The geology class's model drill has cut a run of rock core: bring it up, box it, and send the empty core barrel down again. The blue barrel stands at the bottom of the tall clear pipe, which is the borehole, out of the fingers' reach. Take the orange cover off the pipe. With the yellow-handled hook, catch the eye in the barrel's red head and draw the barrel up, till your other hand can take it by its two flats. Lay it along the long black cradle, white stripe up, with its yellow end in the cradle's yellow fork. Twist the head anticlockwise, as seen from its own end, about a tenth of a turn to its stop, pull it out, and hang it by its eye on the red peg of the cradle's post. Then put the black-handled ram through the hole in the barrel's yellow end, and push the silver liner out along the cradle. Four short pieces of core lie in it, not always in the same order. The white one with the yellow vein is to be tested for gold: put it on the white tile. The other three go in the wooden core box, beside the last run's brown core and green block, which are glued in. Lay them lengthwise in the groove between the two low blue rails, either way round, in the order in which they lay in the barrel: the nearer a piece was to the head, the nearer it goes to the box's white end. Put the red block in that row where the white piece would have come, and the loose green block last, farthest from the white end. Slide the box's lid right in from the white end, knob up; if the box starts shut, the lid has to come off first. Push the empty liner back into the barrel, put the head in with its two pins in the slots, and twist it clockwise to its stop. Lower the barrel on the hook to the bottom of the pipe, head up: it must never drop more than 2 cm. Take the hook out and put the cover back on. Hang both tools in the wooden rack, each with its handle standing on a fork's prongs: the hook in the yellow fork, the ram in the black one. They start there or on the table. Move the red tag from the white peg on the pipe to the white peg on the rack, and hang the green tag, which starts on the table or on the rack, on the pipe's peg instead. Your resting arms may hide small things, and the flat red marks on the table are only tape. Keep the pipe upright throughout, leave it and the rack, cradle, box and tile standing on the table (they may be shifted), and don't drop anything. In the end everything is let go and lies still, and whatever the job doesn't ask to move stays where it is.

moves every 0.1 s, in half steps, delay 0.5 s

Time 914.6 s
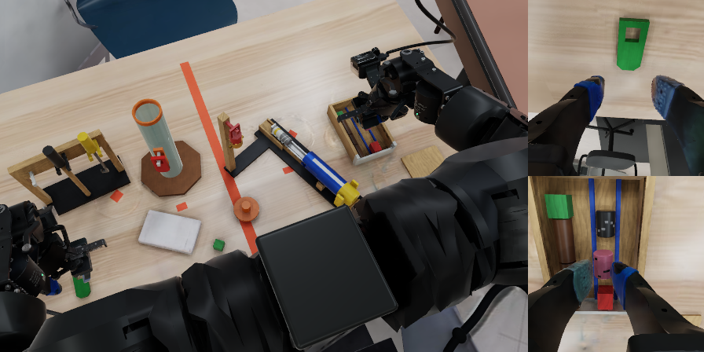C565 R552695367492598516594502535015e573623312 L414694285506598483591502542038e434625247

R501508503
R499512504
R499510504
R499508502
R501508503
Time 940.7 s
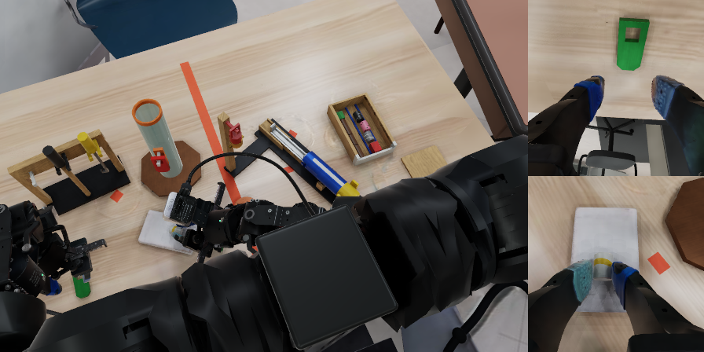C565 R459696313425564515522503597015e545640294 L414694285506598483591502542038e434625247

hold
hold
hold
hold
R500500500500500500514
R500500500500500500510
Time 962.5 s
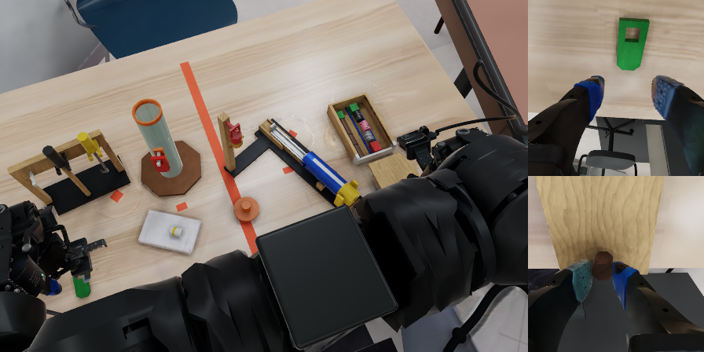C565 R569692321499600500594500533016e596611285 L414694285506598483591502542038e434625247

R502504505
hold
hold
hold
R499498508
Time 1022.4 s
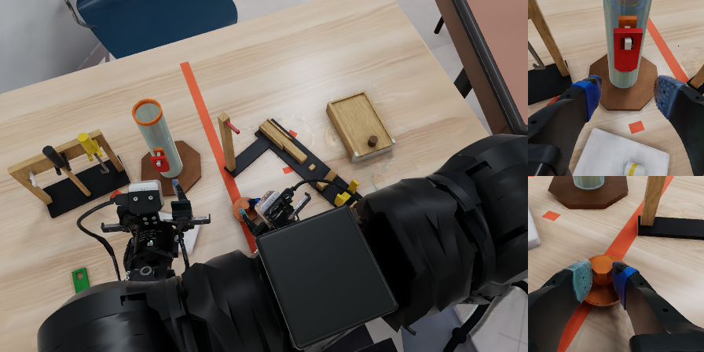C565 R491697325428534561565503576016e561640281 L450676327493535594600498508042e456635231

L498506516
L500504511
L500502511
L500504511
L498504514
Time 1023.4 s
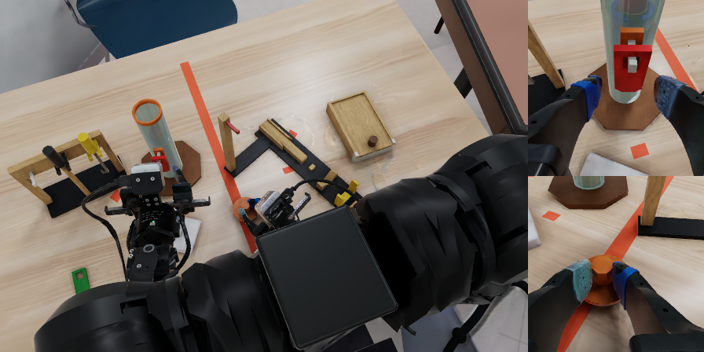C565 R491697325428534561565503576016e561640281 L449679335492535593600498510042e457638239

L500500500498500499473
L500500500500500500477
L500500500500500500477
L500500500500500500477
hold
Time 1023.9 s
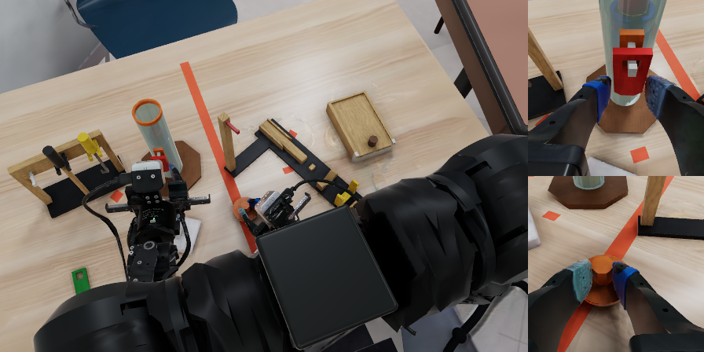C565 R491697325428534561565503576016e561640281 L449680336492535593600498509026e457639240

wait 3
R501474496 L495492496
R503448497 L488486493
R490428503 L490488487
R476424506 L492496482
R470422510 L498500478
R470426511 L498500473
R469426513 L497498469
R467424517 L496498466
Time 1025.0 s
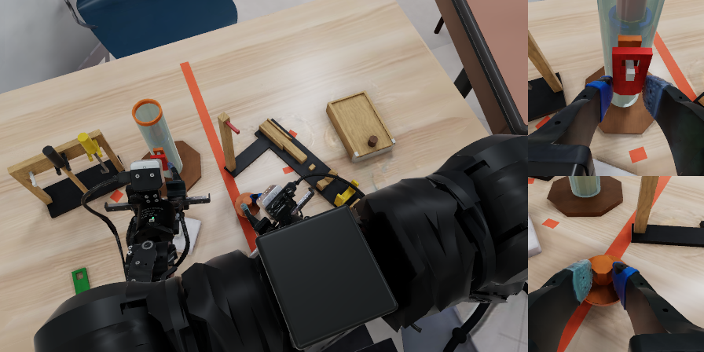C565 R492692326429536561566503575016e565638281 L449678336493535593600497509023e457638239

R478448511e497502497 L496500477
R479448509e494504493 L467498480500490500490
R477442510500498500490 L439494480500484500490
R469424513 L425496476499482502490
R470422516 L427498479501482503490
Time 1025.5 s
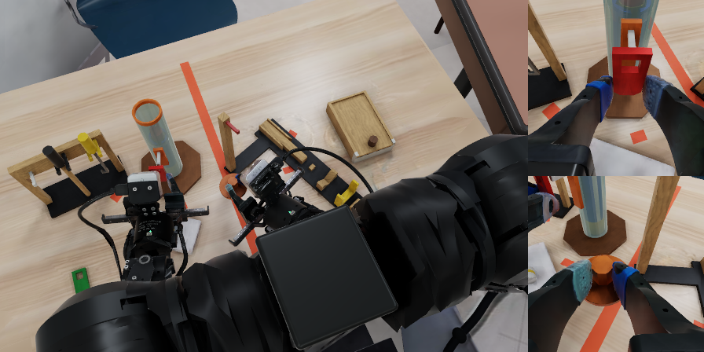C565 R485675328429536560566503575016e569637284 L449678330494536593600497508023e456637234

R471426514e472510500 L427500479500482500490
R470426511e467512497 L423504478499484502490
R479448509 L447504483499490502490
R478450511 L445500486499488502490
R474442516 L434494486500484500490
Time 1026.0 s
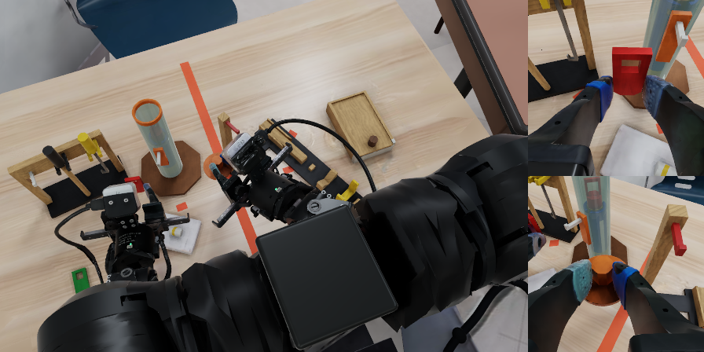C565 R481663331428537559564502576016e568637286 L440678325486536592599496517023e455635230

R468424520 L420492485499482502490
R478448513e465506505 L447496492499488502490
R468472521e455506505 L447496492499488502490
R451488532 L434498486500486500490
R443488540 L422496486499482502490
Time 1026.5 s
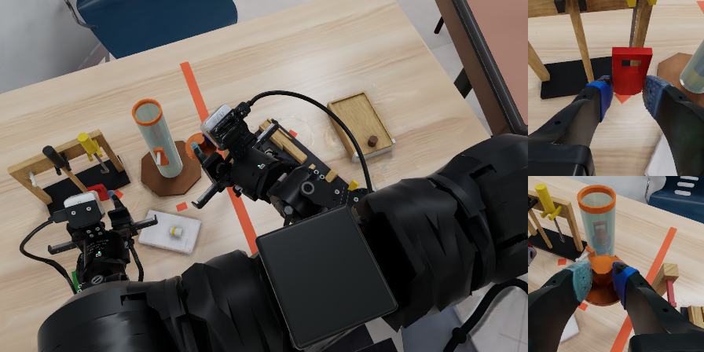C565 R475649333428537559564502577016e561639288 L424677320473535590595496530023e453633229

R464490524 L452498491499488502490
R470500520 L480500503
R467504523 L488502508
R466500525e474488533 L489502511
R472500521e482488534 L492502510
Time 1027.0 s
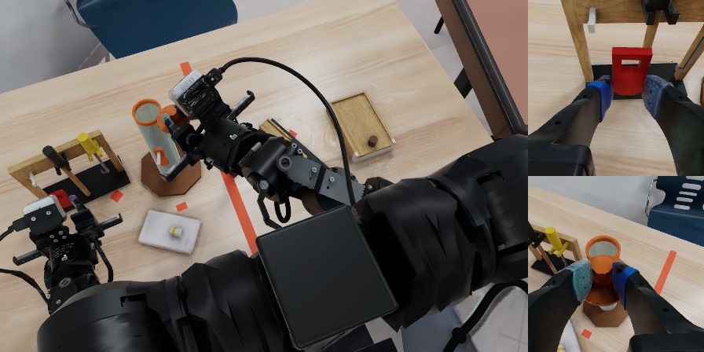C565 R465639339428534560564502577016e550640293 L409677316462535585591496542023e450633231

R478500517 L493502506
R482502512 L496504505
R487496506 L499502504e509506506
R493502501 Le509506504
R496508500
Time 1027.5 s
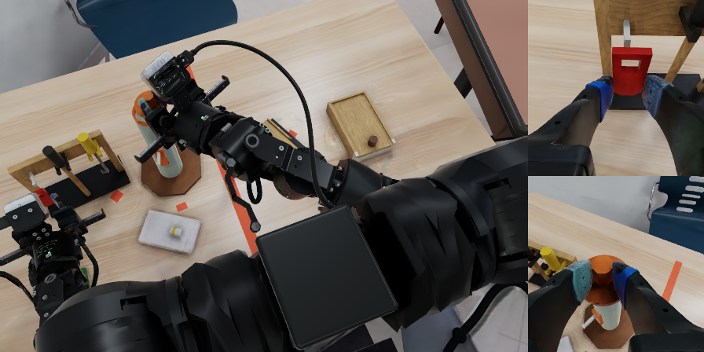C565 R457639345428535560564503576016e542639298 L403676317458535584589497546023e449633233

R494512500e504496510
R494512498e504496512
R497510501
R499504502
hold
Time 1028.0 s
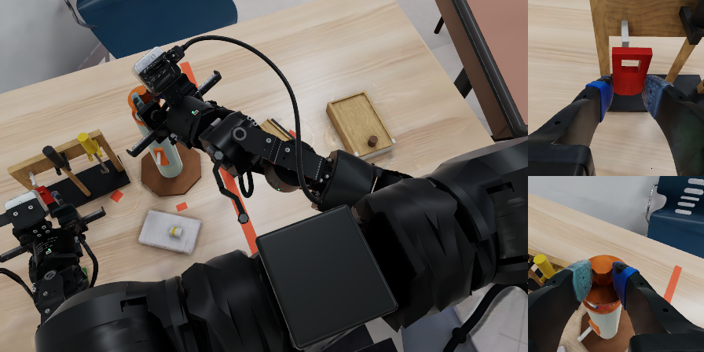C565 R455640348428535560565502576016e540637300 L403677318459535584589496545023e450634234

hold
hold
R499504502 L496500505500498500490
R501510503 L491498511501498503490
R502516501 L491498518
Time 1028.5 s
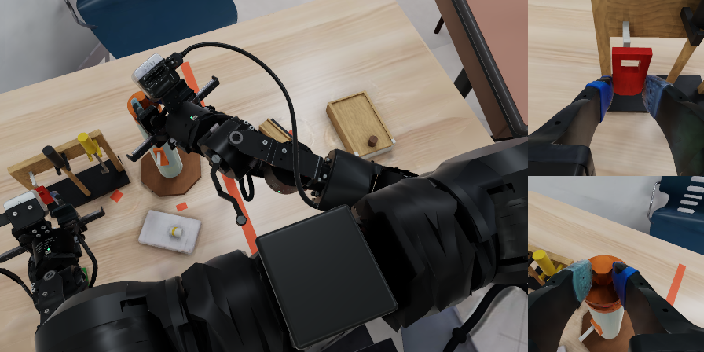C565 R454643347428535560564502577016e540637301 L403677318458535584589497546023e450634235

R502516501 L490500520
R503516499 L493500519
R501512498 L497500512
R501510498 L497500512
R499510497 L497504514
R501512498 L497502512
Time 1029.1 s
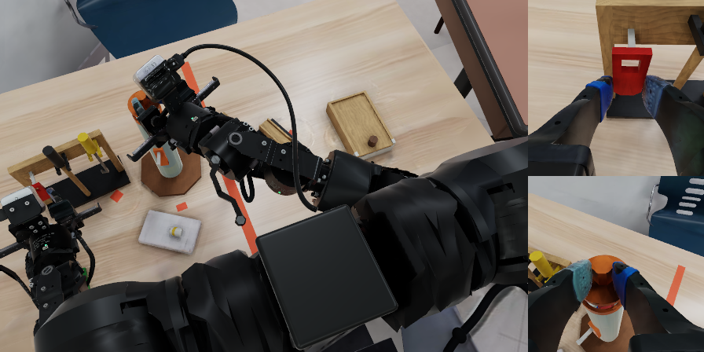C565 R454644348428534560565502576016e540637301 L401677320457534583588498547023e450635237

R501510498e505496509 L501506507
R501510498e504496510 L503510503
R502506501 L504508501
hold
hold
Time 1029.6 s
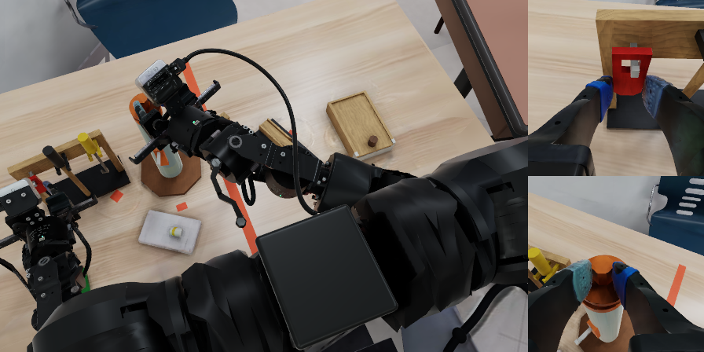C565 R454645348427533561565502576016e541637301 L399677323456534583588498547023e449635240

L503500503
L503498503
hold
hold
hold
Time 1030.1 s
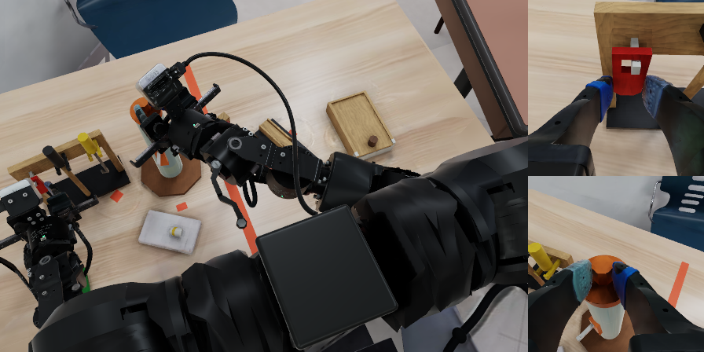C565 R454647347427534560564503577016e541637302 L399678323456534583588498547023e449635241

hold
R500502500499498502505
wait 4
R498500499500500500514 L500500500500500500514
R498500499500500500511 L500500500500500500506
R498498499500500500506
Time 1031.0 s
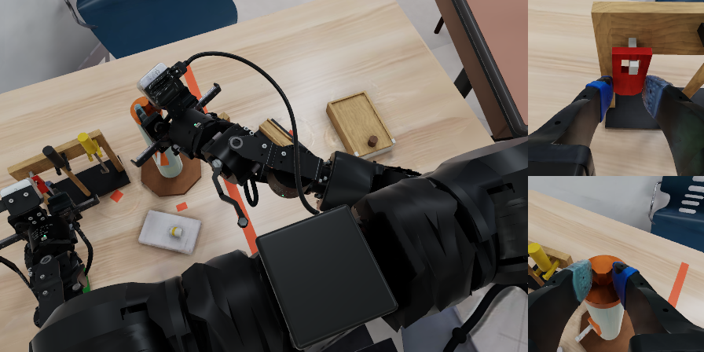C565 R454647347427533560564503577016e542637302 L399678323457534583588498547023e449635241

hold
hold
hold
hold
R500500500500500500510 L500500500500500500511
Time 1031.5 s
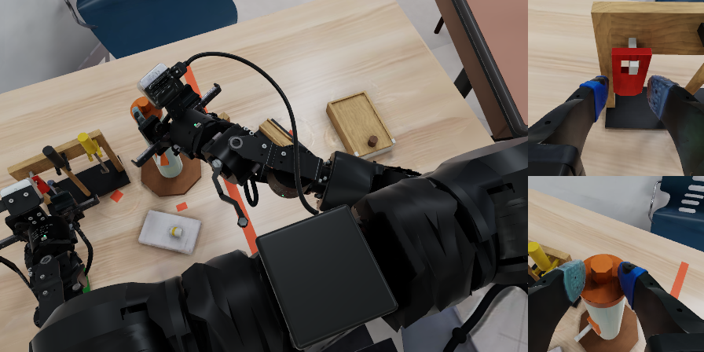C565 R454647347427534560564503577027e542637302 L399678323457534583588498547030e449635241

R500500500500500500510 L500500500500500500511
R500500500500500500505 L500500500500500500506
hold
hold
hold
R519482484 L505496478
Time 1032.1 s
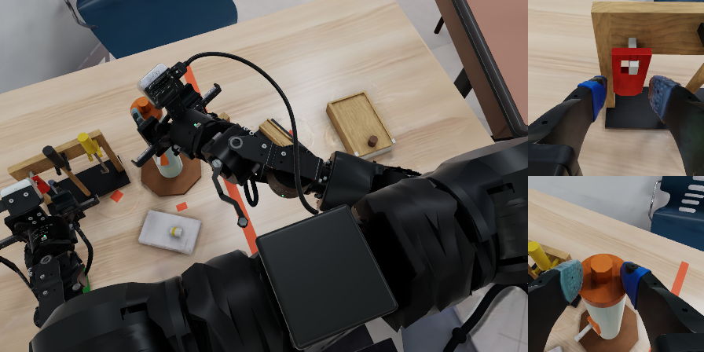C565 R454647347427534560564503577033e542637302 L399678323457534583588498547036e449635241

R538464470 L509490456
R527470476 L505496461
R536480486503494503507 L504500469493498497500
R559484492503490503507 L509502471486500492500
R573482495503488503500e580496483 L512504464481500493500
R546480499503494503500e548498483 L507500477489500496500
R546484497501494503507 L506502485487502495500
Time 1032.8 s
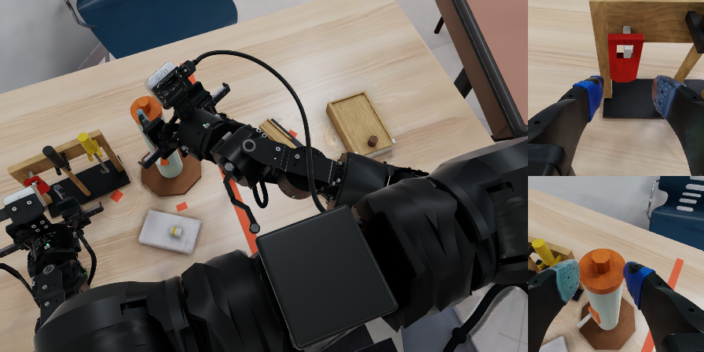C565 R458643345427534560564503577036e546637301 L402678319458535584589497546039e450634236

R560484496502488505507 L503506482481502493500
R576484503505488504500 L501504481480500492500
R549488501504492501500 L501502487487500495500
R548488500504492501507 L502500490489502496500
R560484496502488505507 L502506484481502493500
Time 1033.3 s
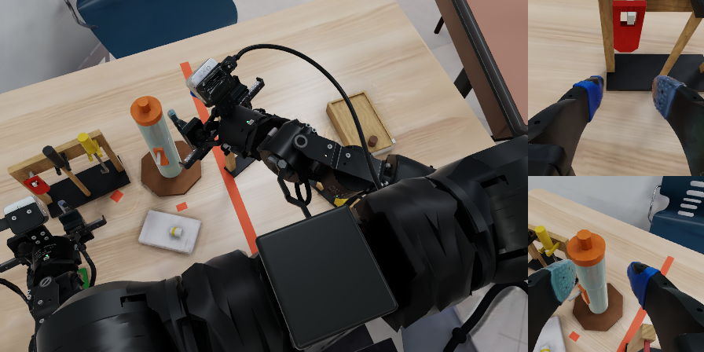C565 R470640343423532555558503581044e560636299 L405679313461547579589497546039e449632230

R576486503504490501500 L501506481479502494500
R549490501504492501500 L500500489486500497500
R546492499504492501505 L504504484481500493500
R558488495503488503505 L509510478471502486500
R545494501503494499500 L508510475468504487500
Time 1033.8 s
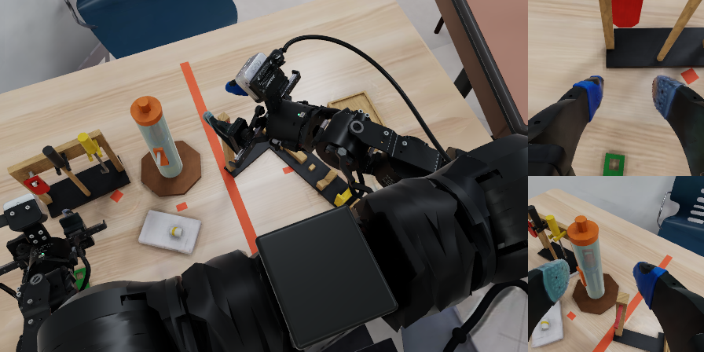C565 R484637342416529547550503587054e576629298 L406681310466561571589498545039e447629228

R514500502e508492490 L507506477470504488500
Re497508492 L509510473469504485500
L506510474468504487500
L504510474467504487500
L505512472467504487500
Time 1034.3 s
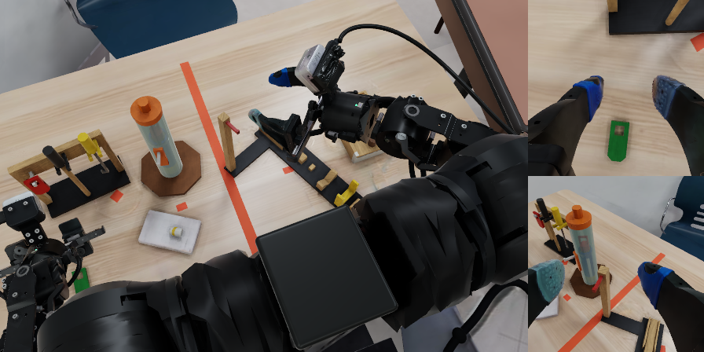C565 R499634343412526541543502590060e590617295 L408684304473578557590499544039e443626228

L503510471468504487500
L505510472467502487500
L504510474467502487500
L506510479471502486500
L505508487481500493500
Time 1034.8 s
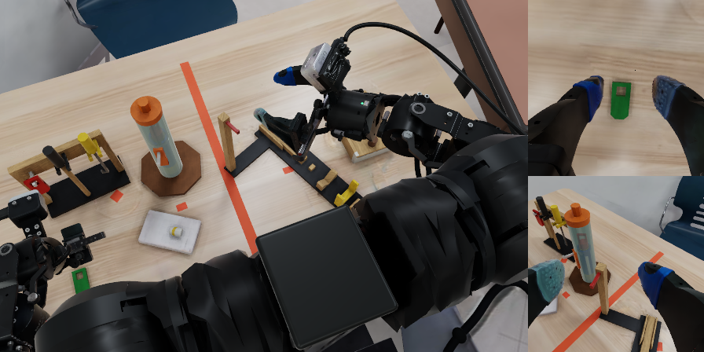C565 R500634342412526540542502591060e591616294 L411687297486594532591500541039e438624232

L506508490486500492500
L506508485482502491500
L503506486483502493500
L504504491486500492500
L504506489486500492500
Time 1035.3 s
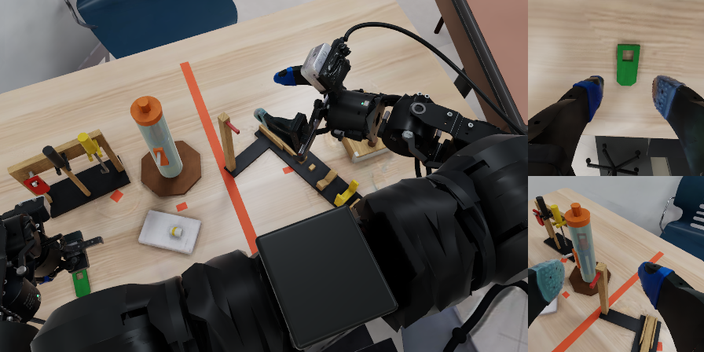C565 R500634342412526540542502591060e591616294 L413690290498600504592501539039e434624239

L503506488485500494500e488490519
L504506489487502495500e486488518
L494500493492500499500
L491498496
L496498499
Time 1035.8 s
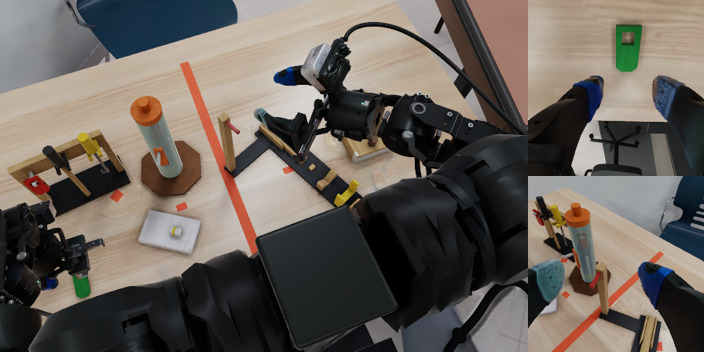C565 R500634342412526540542502591060e591616294 L414691287504599490593500538039e434624244

hold
hold
hold
hold
hold
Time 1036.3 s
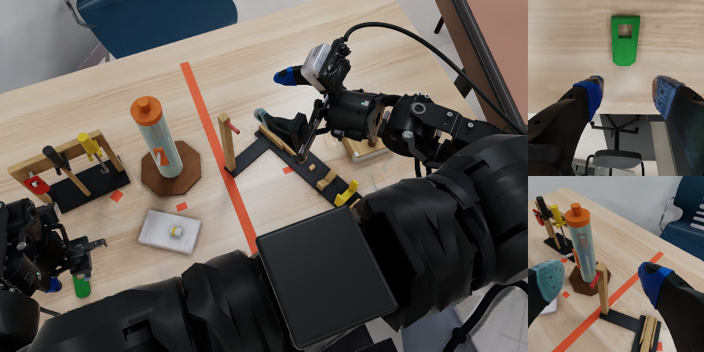C565 R500634342412526540542502591060e591616294 L415692286508598483593499537039e433623247

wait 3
L500514500
L499528502500498500500
L502524501
L506520502
L502520505
L505522504e500500511
L505520504e496498509
L502512501
L499512502
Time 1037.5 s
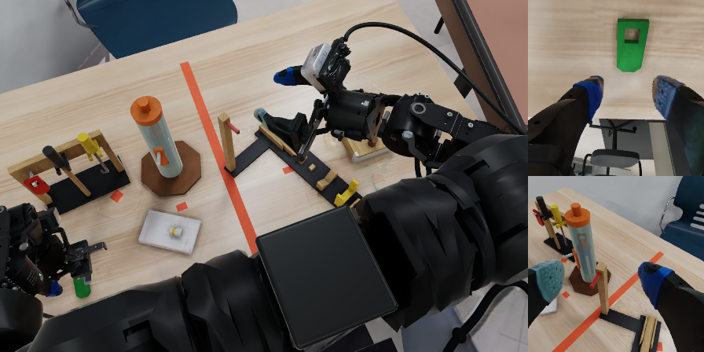C565 R500634342412526540542502591060e591616294 L414696285508598482592500539039e433624248

L503514503
L505516504
L505512504
L503506503
L503502503
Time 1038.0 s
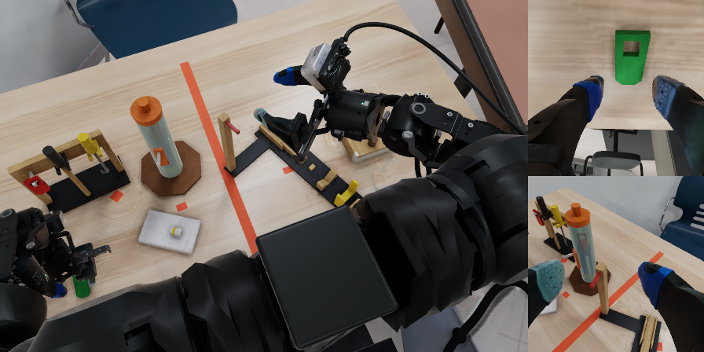C565 R500634342412526540542502591060e591616294 L414700285508598482592500538039e433625250

L505502504502500501460
L505502504502500501460
L503502503502502501476
L503502503501502498478
L504502501501500498478
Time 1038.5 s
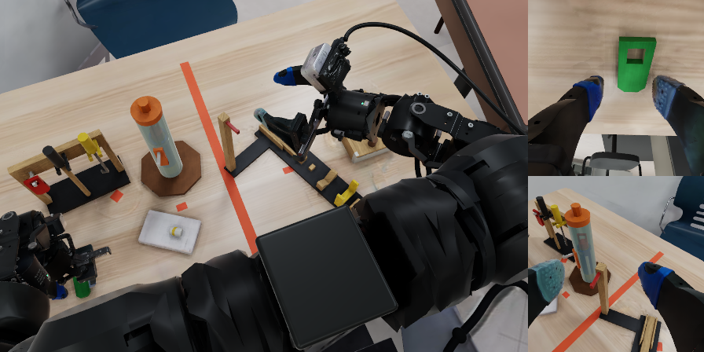C565 R500634342412526540542502591060e591616294 L414702284508598482592500539039e434625251

L506502502501500498478
L503502503
hold
hold
hold
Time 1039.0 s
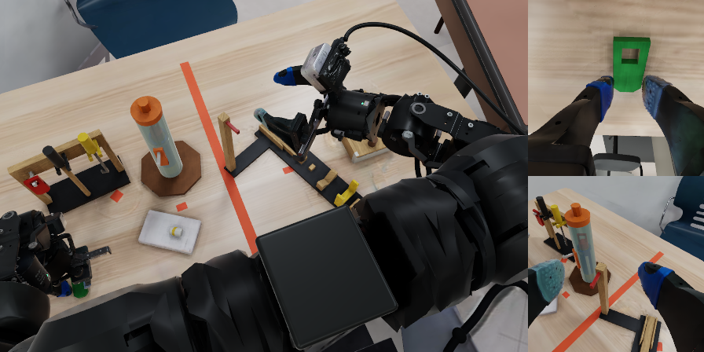C565 R500634342412526540542502591060e591616294 L414702285507598483592500538023e434625251

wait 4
L503480499
L501462496
L502446505511502504490
L506442517522502509490
L522458526531504508490
L527476528535506510490
L531484525535506510490
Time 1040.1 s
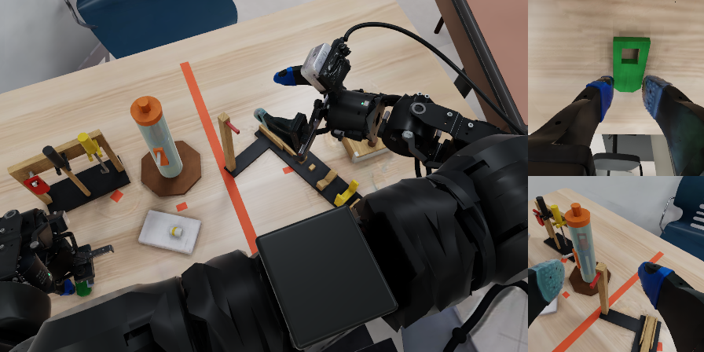C565 R500634342412526540542502591060e591616294 L416701285509598483593498538023e434625250

L530484527536506508490
L527484528535506510490
L526486528535504510490
L530486527537504510490
L534486529537506510490
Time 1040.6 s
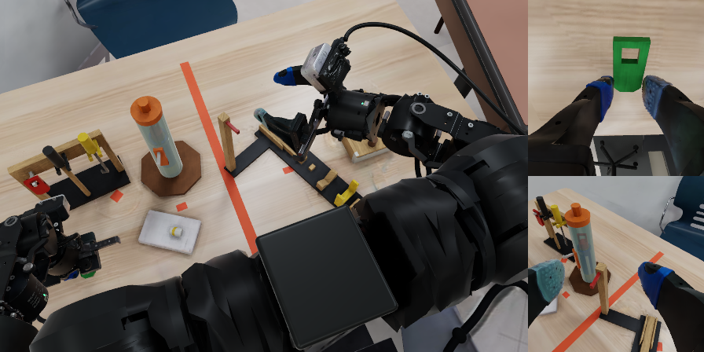C565 R500634342412526540542502591060e591616294 L421691292502600508594495535023e432621239

L538488528536506508490
L534486529536504508490
L534488529536504508490
L536490528536504508490
L533492526536504508490
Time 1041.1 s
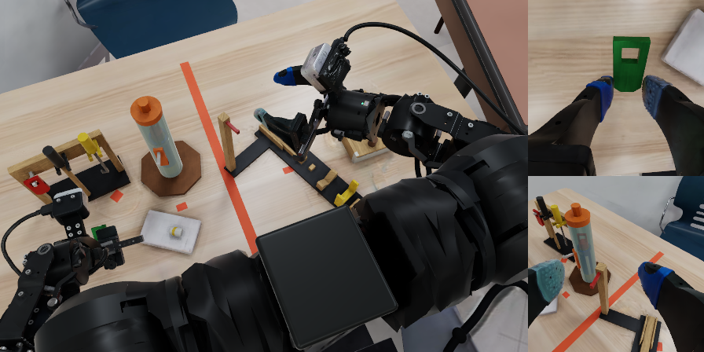C565 R500634342412526540542502591060e591616294 L428688301495591542596493529023e435620231

L532496523533506509490
L532496523533506509490
L533494526534504507490
L532494528533504509490
L529492529533504509490
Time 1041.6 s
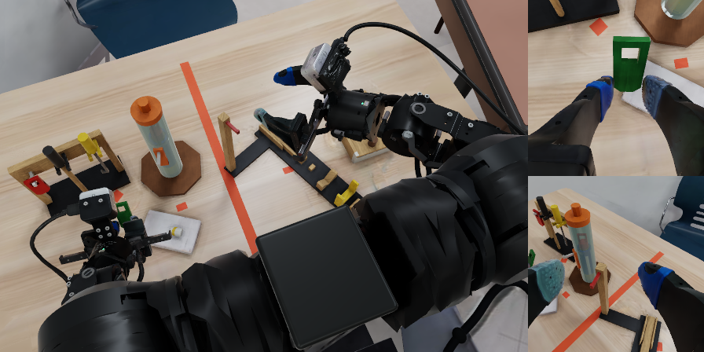C565 R500634342412526540542502591060e591616294 L437683311490569572597491522023e442625227

L516496519519504506490
L510500517515502506490
L511494522519502507490
L518496520517504505490
L511498515516504504490
